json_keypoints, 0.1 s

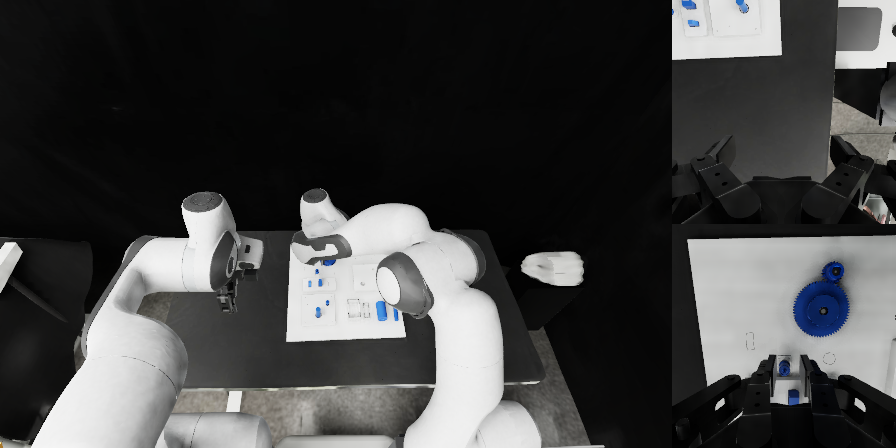R 593 49 71, 1 -1 -100, 2 -100 1, 22. L 331 247 307, -2 1 -100, -100 1 2, 85. Camera -111 21 1093, 65 -3 -76, -2 -100 2
{"right": {"points": [591.5, 50.2, 190.7, 593.0, 70.5, 70.5, 593.6, 28.2, 70.8]}, "left": {"points": [333.1, 245.2, 427.2, 278.7, 247.1, 308.1, 383.7, 245.9, 306.4]}}

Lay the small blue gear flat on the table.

{"right": {"points": [624.8, 30.6, 206.2, 623.7, 61.3, 86.2, 625.2, -0.8, 86.3]}}
